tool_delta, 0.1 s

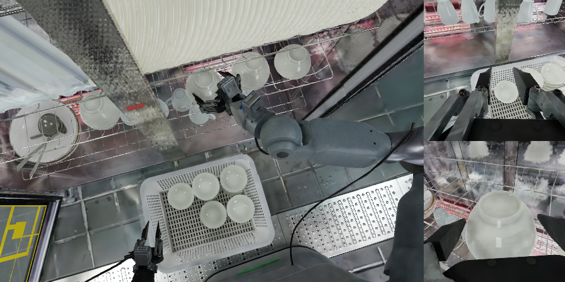R -18 771 350, -60 44 66, 74 0 67, 101. L -186 940 -58, 2 51 86, 100 -4 0, 31. Camera 1318, 0 98 22, 100 0 0

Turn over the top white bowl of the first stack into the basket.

R496499509500500500500 L512517506497505501499
